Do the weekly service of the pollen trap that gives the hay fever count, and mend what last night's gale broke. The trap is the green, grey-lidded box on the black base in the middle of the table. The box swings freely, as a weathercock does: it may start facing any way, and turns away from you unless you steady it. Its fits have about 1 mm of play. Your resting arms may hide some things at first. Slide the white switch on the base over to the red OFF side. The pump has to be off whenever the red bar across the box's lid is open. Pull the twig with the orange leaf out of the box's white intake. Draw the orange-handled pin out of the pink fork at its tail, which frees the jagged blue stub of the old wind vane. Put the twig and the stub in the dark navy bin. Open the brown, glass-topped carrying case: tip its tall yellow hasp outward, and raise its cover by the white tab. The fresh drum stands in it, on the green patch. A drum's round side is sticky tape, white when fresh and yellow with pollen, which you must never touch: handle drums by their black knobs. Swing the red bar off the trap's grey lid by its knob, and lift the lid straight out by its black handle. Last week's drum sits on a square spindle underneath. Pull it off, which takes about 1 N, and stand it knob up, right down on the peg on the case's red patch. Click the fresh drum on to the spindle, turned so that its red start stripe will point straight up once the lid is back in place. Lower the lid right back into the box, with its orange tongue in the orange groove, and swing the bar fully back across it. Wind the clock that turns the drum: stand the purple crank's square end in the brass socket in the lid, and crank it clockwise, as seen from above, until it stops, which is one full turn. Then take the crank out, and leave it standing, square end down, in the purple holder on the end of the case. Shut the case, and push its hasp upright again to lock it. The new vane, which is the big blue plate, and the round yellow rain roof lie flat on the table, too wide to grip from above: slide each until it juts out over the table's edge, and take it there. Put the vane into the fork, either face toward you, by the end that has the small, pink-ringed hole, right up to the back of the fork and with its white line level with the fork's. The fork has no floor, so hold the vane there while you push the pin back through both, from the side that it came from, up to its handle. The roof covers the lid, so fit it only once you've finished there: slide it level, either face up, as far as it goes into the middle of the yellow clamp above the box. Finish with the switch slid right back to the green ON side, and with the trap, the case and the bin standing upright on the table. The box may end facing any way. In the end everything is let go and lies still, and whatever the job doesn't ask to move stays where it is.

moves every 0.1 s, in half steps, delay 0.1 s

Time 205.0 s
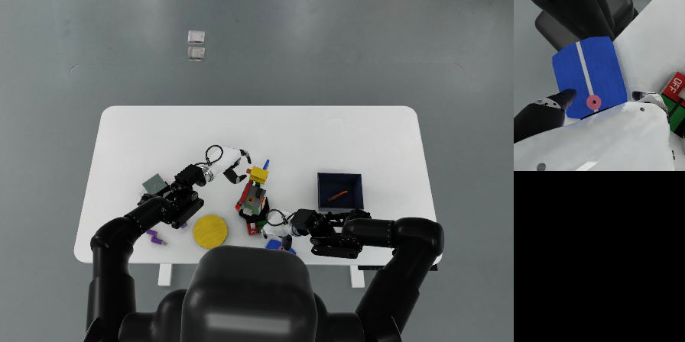C568 R508792307488590459431522568062e585703291 L486776363573568490529482594039e412715291

R509466565523496510500
R508480544515498507500
R515466555517496507490
R521446581527492510490
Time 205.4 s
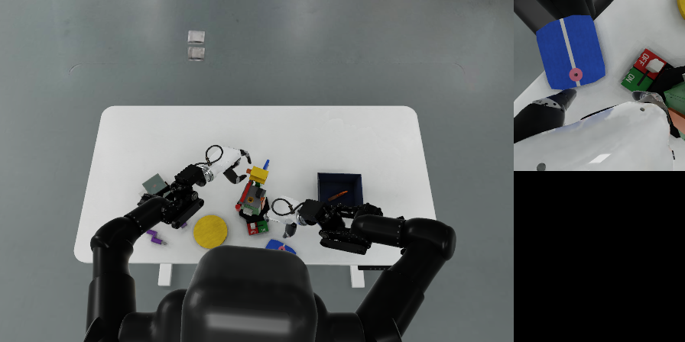C568 R509786318484594470427509568062e588699289 L486776363573568490529482594039e412715291

R528434600533492509488
R532434596529490508492
R525444584524492504489
R518456573520494502491
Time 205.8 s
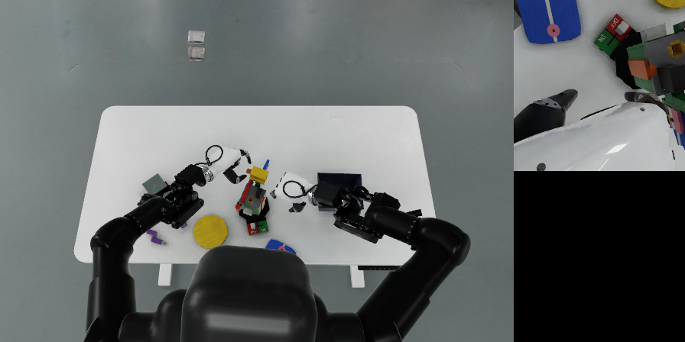C568 R514774336479597488422491562048e591694286 L486776363573568490529482594039e412715291

R511462563518492503500
R508474546514494501500
R494484547512494499494
R483488560516492499494
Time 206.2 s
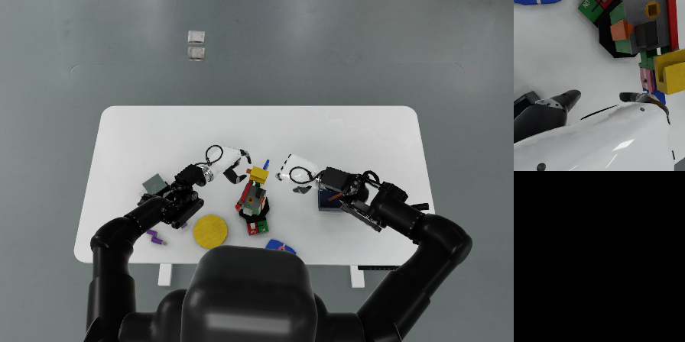C568 R516768348479598499419483556039e590692287 L486776363573568490529482594039e412715291

R478486570520490498500
R483494542510494499500
R473506536508494497500
R463514541510494497500
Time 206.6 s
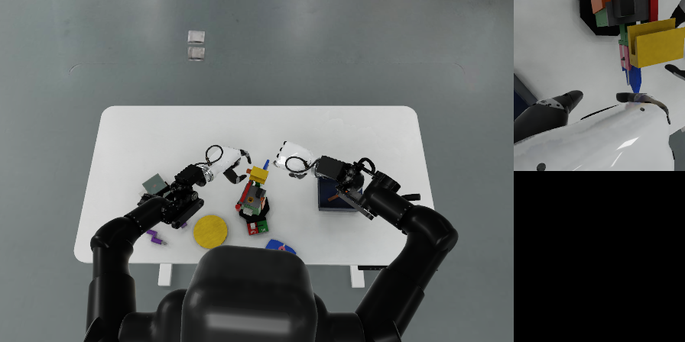C568 R513766359480598508416479550035e585694292 L486776363573568490529482594039e412715291

R459516538510494497500
R466518529506494498500
R481512516
R485510509502498498500
